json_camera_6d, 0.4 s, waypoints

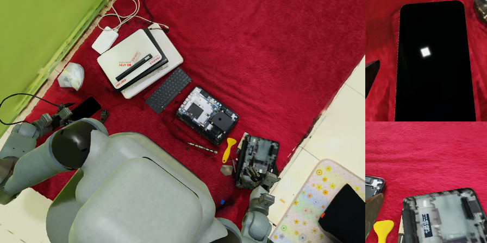R 355 167 1171, 29 -72 63, 93 37 0, 101. L -507 -51 1352, 48 -36 80, 62 78 -3, 100. Camera 1384, 0 -4 -100
{"right": {"position": [0.355, 0.167, 1.171], "rotation": [0.236, -0.585, -0.776, 0.927, 0.375, 0.000], "gripper": 0.101}, "left": {"position": [-0.507, -0.051, 1.352], "rotation": [0.614, -0.512, -0.601, 0.623, 0.781, -0.029], "gripper": 0.100}}

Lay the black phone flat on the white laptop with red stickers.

{"right": {"position": [0.355, 0.167, 1.171], "rotation": [0.236, -0.585, -0.776, 0.927, 0.375, 0.000], "gripper": 0.101}, "left": {"position": [-0.507, -0.047, 1.385], "rotation": [0.615, -0.515, -0.597, 0.624, 0.781, -0.030], "gripper": 0.101}}
